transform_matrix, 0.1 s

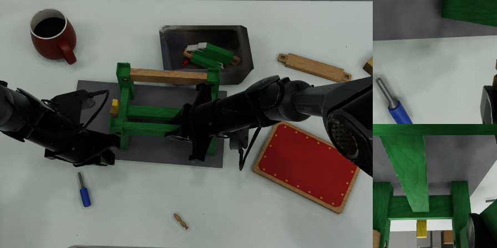R 343 54 88, 6 69 -72, -100 8 -1, 14. L 287 174 89, 5 -46 -89, -1 -89 46, 6. Camera -23 23 955, 40 1 -92, 2 -100 0
right matrix: -0.048 -0.997 0.060 0.343 -0.723 0.077 0.686 0.054 -0.689 -0.010 -0.725 0.088; gripper: 0.014
left matrix: 0.999 -0.010 0.046 0.287 0.012 -0.887 -0.462 0.174 0.045 0.462 -0.886 0.089; gripper: 0.006

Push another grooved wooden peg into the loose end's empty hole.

right matrix: -0.054 -0.997 0.051 0.338 -0.728 0.074 0.681 0.054 -0.683 0.000 -0.730 0.085; gripper: 0.000
left matrix: 1.000 -0.018 0.022 0.283 -0.005 -0.870 -0.494 0.164 0.028 0.493 -0.869 0.095; gripper: 0.000
